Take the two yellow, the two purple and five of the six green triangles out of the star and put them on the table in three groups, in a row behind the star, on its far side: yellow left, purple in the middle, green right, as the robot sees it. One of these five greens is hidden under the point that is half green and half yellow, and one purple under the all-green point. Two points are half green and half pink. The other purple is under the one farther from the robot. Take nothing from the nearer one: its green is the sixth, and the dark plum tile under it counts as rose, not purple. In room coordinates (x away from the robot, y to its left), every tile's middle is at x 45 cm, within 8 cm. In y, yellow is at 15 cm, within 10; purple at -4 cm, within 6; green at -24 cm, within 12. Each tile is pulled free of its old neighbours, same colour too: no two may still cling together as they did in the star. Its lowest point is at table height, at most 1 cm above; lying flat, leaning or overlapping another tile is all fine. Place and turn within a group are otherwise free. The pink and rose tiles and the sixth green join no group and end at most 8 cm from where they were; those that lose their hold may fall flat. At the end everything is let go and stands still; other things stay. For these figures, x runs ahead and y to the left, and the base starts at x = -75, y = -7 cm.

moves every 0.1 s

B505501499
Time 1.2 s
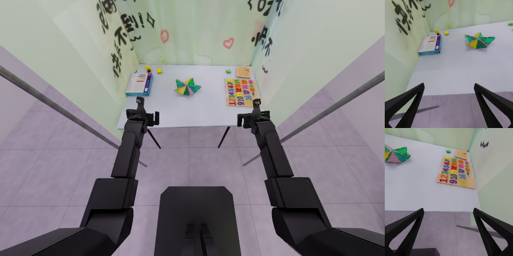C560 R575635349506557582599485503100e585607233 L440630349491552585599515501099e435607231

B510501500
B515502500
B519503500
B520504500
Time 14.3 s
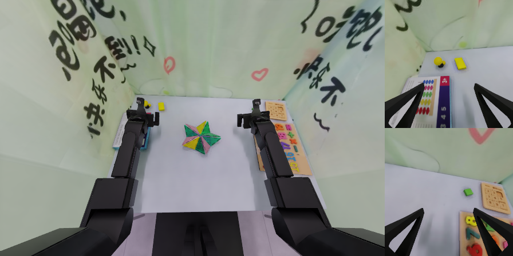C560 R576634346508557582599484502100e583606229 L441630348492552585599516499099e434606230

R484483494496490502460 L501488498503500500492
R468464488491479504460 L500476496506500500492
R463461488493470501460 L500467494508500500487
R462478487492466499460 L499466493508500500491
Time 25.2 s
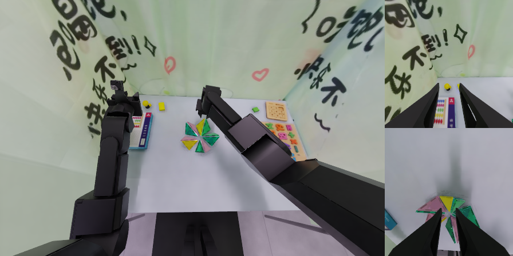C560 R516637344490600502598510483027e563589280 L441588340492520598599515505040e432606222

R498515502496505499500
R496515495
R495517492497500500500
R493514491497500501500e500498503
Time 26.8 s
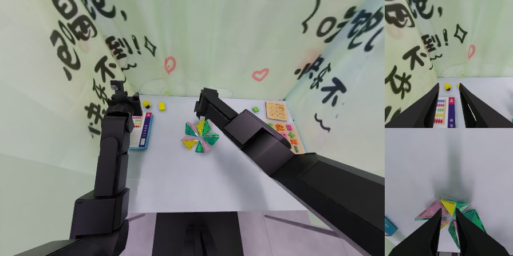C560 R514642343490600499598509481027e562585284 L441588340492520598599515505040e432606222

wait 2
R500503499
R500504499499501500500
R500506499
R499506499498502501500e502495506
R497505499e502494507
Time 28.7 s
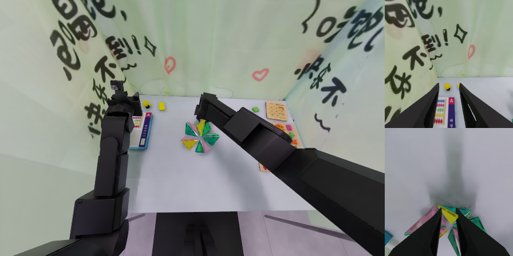C560 R515649343491600497597508478025e562582287 L441588340492520598599515505040e432606222

R500501497500500501490
R500500496500500501489e507498501
R501499497500500501494e508497503
R502498497501498499492
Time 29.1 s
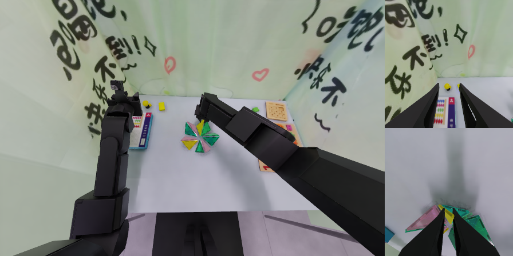C560 R515648343489599497597510478015e564582287 L441588340492520598599515505040e432606222

R500496496500499499494
R498496496500499500493
R497496496
R496496497500500499491
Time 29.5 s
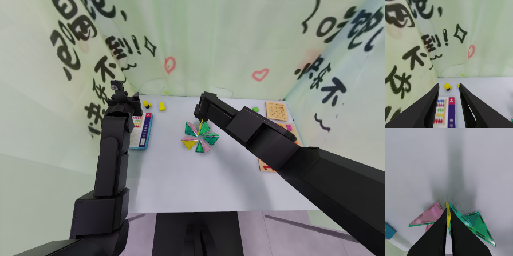C560 R514646342489599497597510477005e564581288 L441588340492520598599515505040e432606222

R494497498500499499495
R491495499e498494506
R488493499e497493507
R491484502
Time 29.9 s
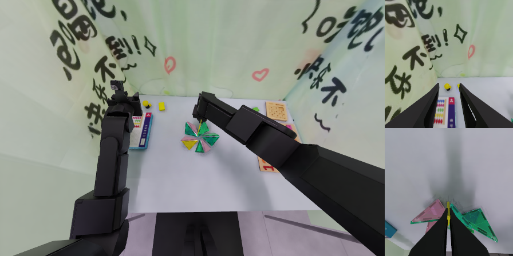C560 R512645340490599495597509477004e564580289 L441588340492520598599515505040e432606222

R495478502
R497475502
R499475504503499500497
R498475503e510484512
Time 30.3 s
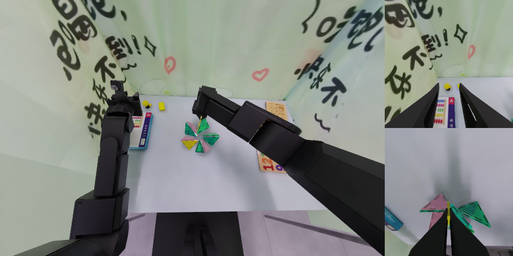C560 R512637340489599495597509476003e567577291 L441588341492520598599515505040e432606222

R497474502e510481514
R499481504503497499497
R498492503
R497501498
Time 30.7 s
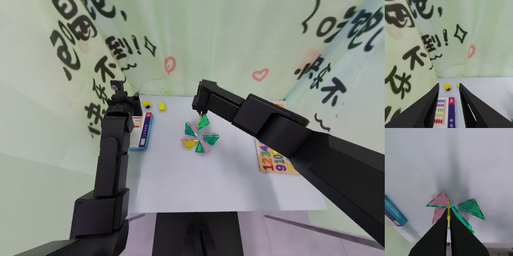C560 R512631342490599498597509477003e570572294 L441588341492520598599515505040e432606222

R498501497
R497501497
R497501497
R497501498
R497501497
R498501497
R497501497
R497501498
R498501497
R498502497
R497501498
R497501498
R498501498
R498502497
R498502498
R498501498
R498501498
R498502497
R498502497
R498501498
R498501498
R498501498
R511506505503497512497
R525512512506494524497
R536515510508503531497
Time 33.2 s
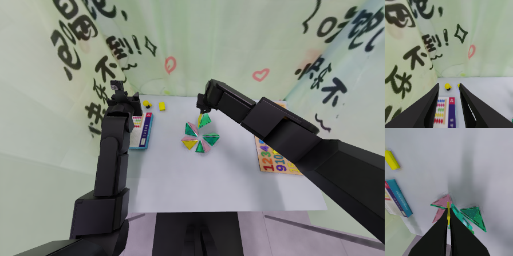C560 R516632346468595504594532487004e578577288 L441588341492520598599515505040e432606222

R533515507509509531497
R515508503513512531497
R510504506516516530497
R511504503516519528497
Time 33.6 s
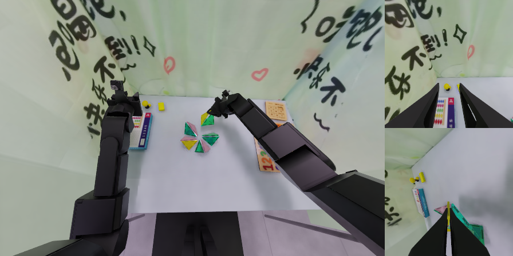C560 R522635350434569530568572484004e589590268 L441588340492520598599515505040e432606222

R519508503514523523497
R519517504513524521497
R516525506513524519497
R505529500505515512497
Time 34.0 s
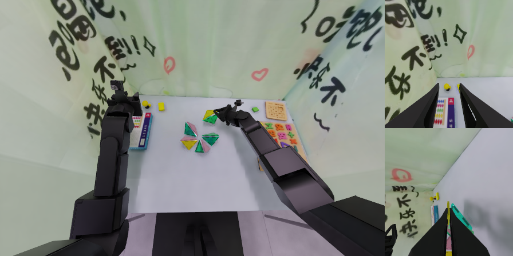C560 R531639354434541563542590486004e588599253 L441588340492520598599515505040e432606222

R496527493497504505497
R495514497
R495509500
R494512501
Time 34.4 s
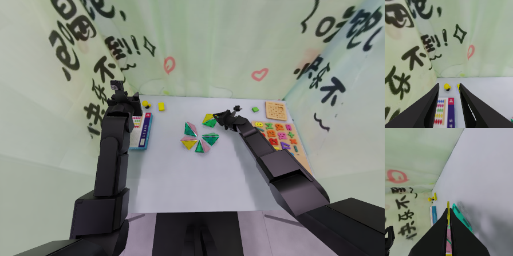C560 R531644353434539564539591485004e585600252 L441588340492520598599515505040e432606222

R493515500
R493517498
R492516498
R492515497
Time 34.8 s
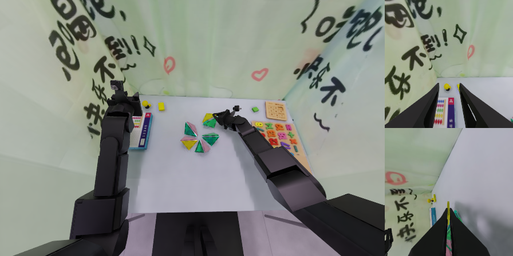C560 R531646355434539565539591484004e584599255 L441588340492520598599515505040e432606222

R491511498
R489506499
R490506498
R491506497
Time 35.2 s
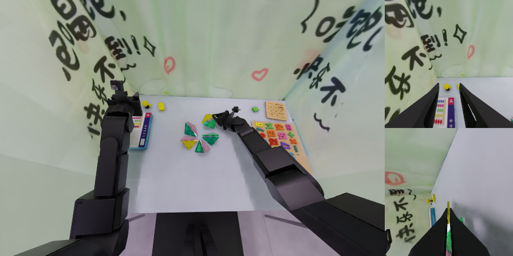C560 R530648355434539564538591483004e583600255 L441588340492520598599515505040e432606222

R492506496
R492499496
R492492496
R492480498
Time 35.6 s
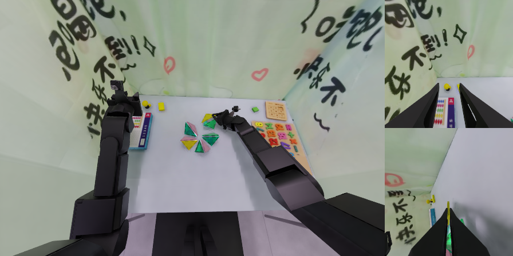C560 R530647355435541564539590481004e583600255 L441588340492520598599515505040e432606222

R493471499
R494467497e499506486
R498464497e501505487
R501473500503501501497
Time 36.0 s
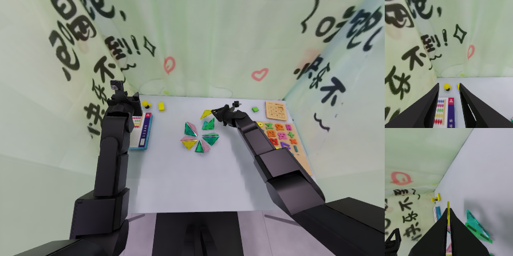C560 R527636355434541563538591482004e583601252 L441588340492520598599515505040e432606222

R498485500503500501497
R502498499
R503502498
R503502498
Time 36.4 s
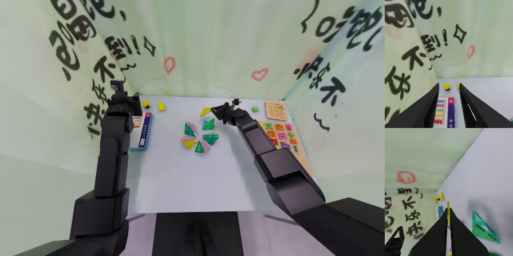C560 R527633355434539564538591483004e583601252 L441588340492520598599515505040e432606222

R503502498
R502502498
hold
hold
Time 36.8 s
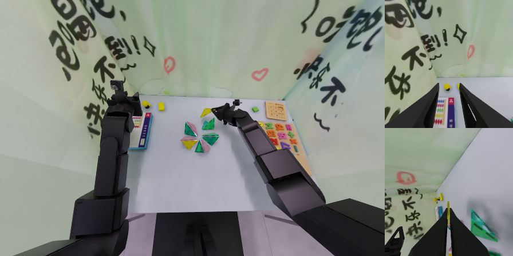C560 R527634354434540564538591482004e583601252 L441588340492520598599515505040e432606222

hold
R484497504505491488497
R467495507510482476497
R458492509514476472497
R463490513516475472497
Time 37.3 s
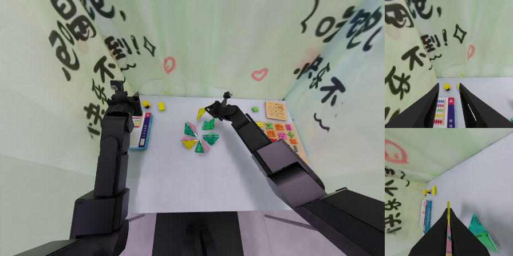C560 R517632356435552556566575508004e584597261 L441588340492520598599515505040e432606222

R474502508515477472497
R479510505514478472497
R479509504514479474497
R478504507516479475497
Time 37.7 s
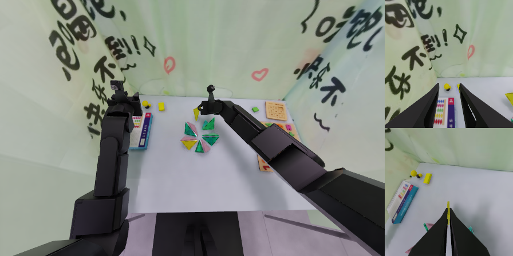C560 R509634357440563549580545540004e583590272 L441588340492520598599515505040e432606222

R477503507518478474497
R475503507519477473497
R474503506518477475497
R471501505517477476497
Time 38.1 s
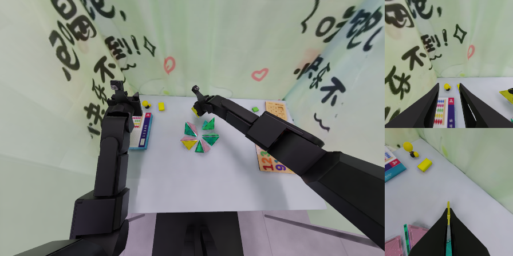C560 R503636361452571551568494573004e580581285 L441588340492520598599515505040e432606222

R468501504518477476497e475483524
R468500504519477476497e473484522
R469501504518477476497
R471501505518477475497
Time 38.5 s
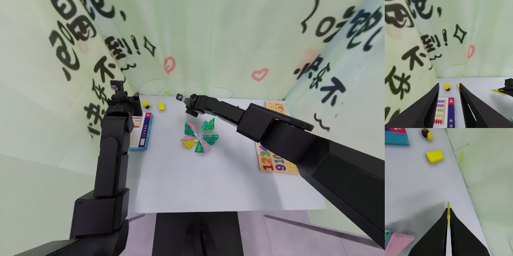C560 R493636363461572557533453582004e571574293 L441588341492520598599515505040e432606222

R472514507518478475497
R472530505517479476497
R482532500508489485497
R494521500502497494497
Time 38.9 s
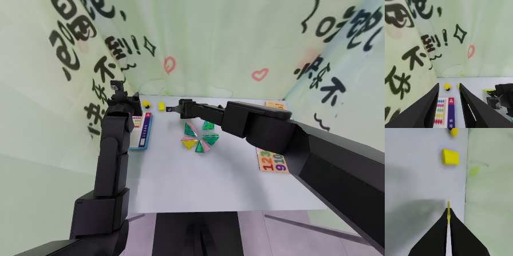C560 R484643364464570562501434575004e557570297 L441588340492520598599515505040e432606222

R501510502
R503509502
R500506500500500499514
R497505498500499499509
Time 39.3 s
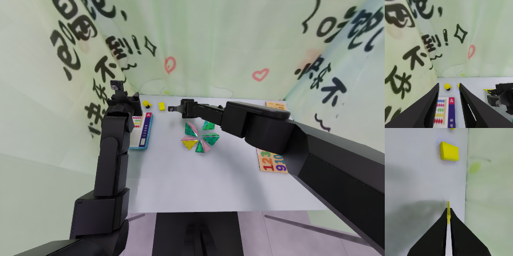C560 R487645366466570563502434575009e556570297 L441588341492520598599515505040e432606222

R494503497500499499507
R494503496
R493503496
R493503496
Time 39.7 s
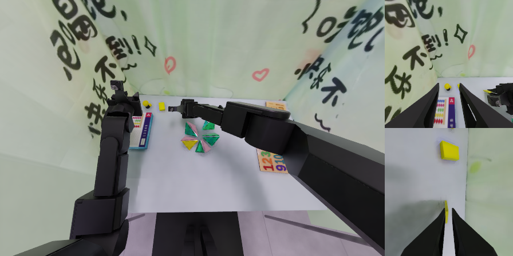C560 R487645366466570563502434575013e556570297 L441588341492520598599515505040e432606222

R493502496500498500514
R493502496500498500514
R493502497500499499508
R494502497
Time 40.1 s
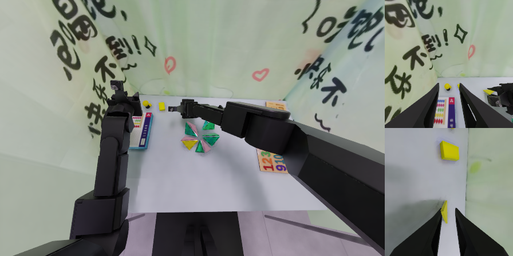C560 R487645366466570563502434575026e556570297 L441588341492520598599515505040e432606222

R493502496
R493502496
R493502496
R492502496
R492502496
R493501497
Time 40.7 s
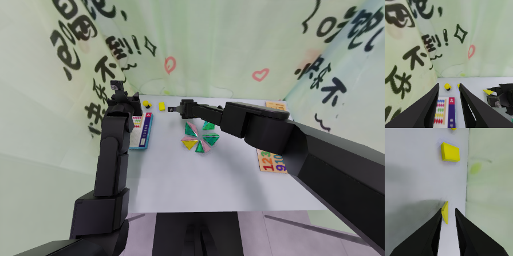C560 R486645366466570563502434575026e556570297 L441588341492520598599515505040e432606222

R496502498
R496502498
R497502498
R497502498
R496502498
R496502498
R496502498
R496502498
R496502498
R497501499
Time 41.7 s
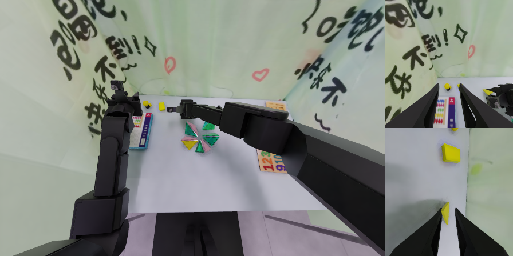C560 R485645365466570562501434575026e555570297 L441588341492520598599515505040e432606222

R498501499
hold
hold
hold
R501498498
